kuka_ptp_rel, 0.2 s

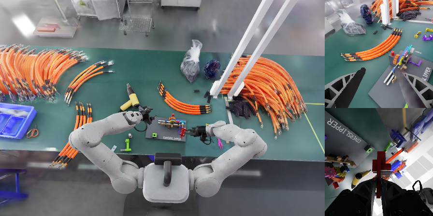R joints 46 -46 -94 -107 -62 9 -54, 347 -136 225, 8 88 -47, -69 39 60, 6. L joints -58 -52 78 -121 -102 -7 -3, 468 94 289, 55 -55 -62, -80 -57 -20, 59. Camera -104 26 1395, 48 0 -88, 3 -100 1

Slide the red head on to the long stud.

R: PTP_REL {A1 -9.72, A2 3.73, A3 7.01, A4 -1.69, A5 10.71, A6 5.05, A7 -3.26}
R: GRIP(0.0)
L: GRIP(58.9)
